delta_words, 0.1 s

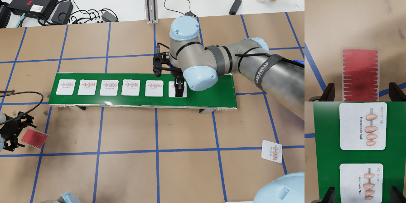R 67 707 381, 0 100 0, 4 0 100, 82. L -550 769 198, 0 100 0, 34 0 94, 79. Camera 811, -5 91 40, 100 5 0

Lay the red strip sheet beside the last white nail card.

R left 1 up 9 away 1 tipaway 0 open 1 L right 0 close 1
